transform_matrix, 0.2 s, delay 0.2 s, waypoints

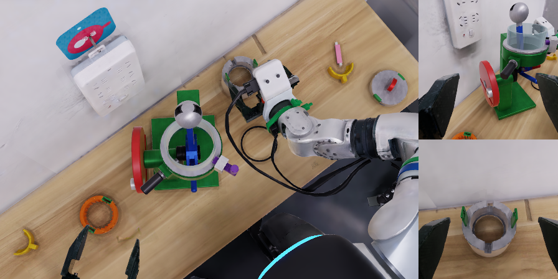R 338 -193 103, 87 -10 -49, -12 -99 -1, 79. L 229 161 242, 60 -80 -7, -80 -60 -4, 69. Camera 127 59 1050, 17 -12 -98, -60 -80 0
right matrix: 0.483 -0.122 0.867 0.338 -0.067 -0.992 -0.102 -0.193 0.873 -0.009 -0.488 0.103; gripper: 0.079
left matrix: 0.011 -0.801 0.598 0.229 -0.078 -0.597 -0.798 0.161 0.997 -0.038 -0.069 0.242; gripper: 0.069

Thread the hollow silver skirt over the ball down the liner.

right matrix: 0.481 -0.156 0.862 0.347 -0.086 -0.988 -0.131 -0.189 0.872 -0.011 -0.489 0.103
left matrix: 0.034 -0.784 0.619 0.226 -0.043 -0.620 -0.783 0.167 0.999 -0.001 -0.055 0.245; gripper: 0.070
